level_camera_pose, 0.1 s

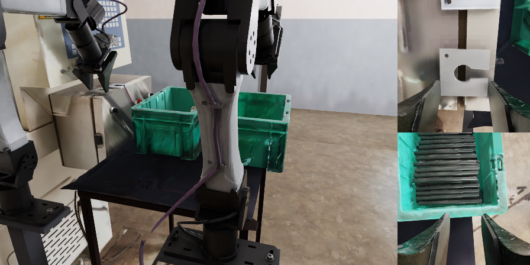R 161 143 768, 29 60 75, 93 0 -36, 32. L -304 206 898, 12 84 53, 96 5 -28, 49. Camera 424, 0 37 93, 100 1 0
R540536442529560575593500464032 L424552474512584553596505472049

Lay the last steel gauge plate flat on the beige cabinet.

L423552475512582555596505471006
